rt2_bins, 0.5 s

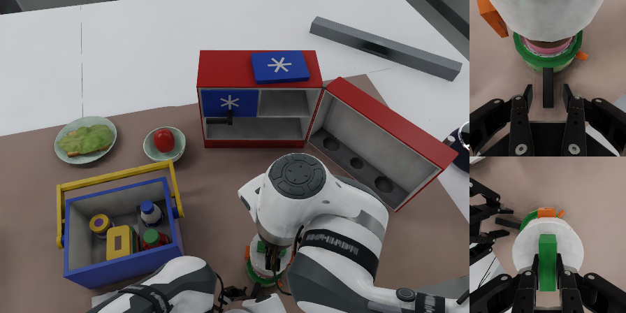R 312 -120 163, 2 -2 -100, 93 -37 3, 21. L 242 -66 33, 37 -28 -89, -62 -79 -1, 46. Camera 135 9 834, 54 -13 -83, -23 -97 0

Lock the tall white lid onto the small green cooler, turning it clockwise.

0 128 128 129 128 129 128 254 128 128 128 128 127 128 255
